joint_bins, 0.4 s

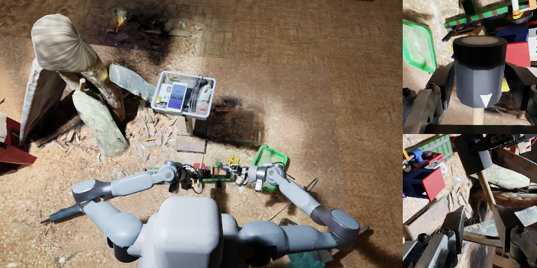R joints -34 15 -38 102 -54 35 21, 363 -127 330, 24 90 -36, 10 35 93, 32. L joints 21 -42 43 -124 59 -28 57, 329 -6 290, 21 -45 -87, 30 87 -38, 50. Camera 25 -30 1568, 40 1 -92, 3 -100 0

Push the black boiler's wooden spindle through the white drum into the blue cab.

145 150 130 123 93 145 122 80 121 129 136 128 127 132 125 21
